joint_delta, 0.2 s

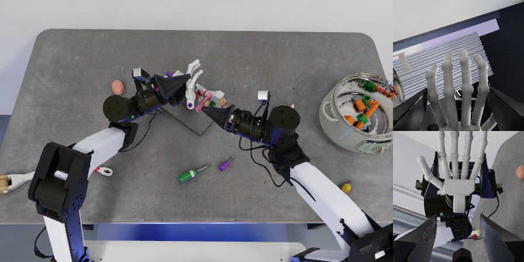R joints 22 82 53 28 -43 62, 354 -34 294, 42 91 -5, 36 -22 -91, 45. L joints -20 114 67 79 48 -97, 431 12 309, 30 -89 34, -35 22 91, 62. Camera -1 4 928, 43 -2 -90, 0 -100 2

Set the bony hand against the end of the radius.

R499500496502495499501 L501499503499503502459
